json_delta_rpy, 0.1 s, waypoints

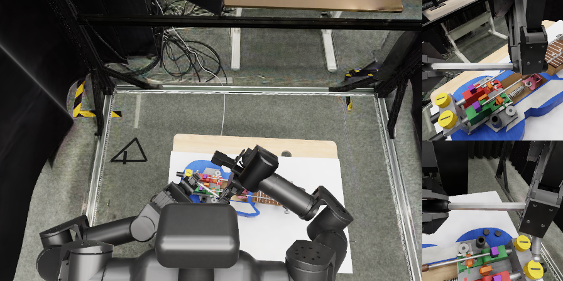R 257 -77 234, -50 45 -74, 77 -18 -62, 18. L 325 28 262, 59 -36 -73, -49 56 -67, 10. Camera 59 -16 1364, 36 -1 -93, 3 -100 2

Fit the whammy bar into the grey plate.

{"right": {"position": {"x": -0.3, "y": 1.1, "z": -0.5}, "rotation": {"roll": 0.1, "pitch": 0.0, "yaw": 0.1}, "grip": 0.30}, "left": {"position": {"x": 1.5, "y": 0.6, "z": 0.8}, "rotation": {"roll": 0.3, "pitch": -0.4, "yaw": 0.1}, "grip": 0.00}}
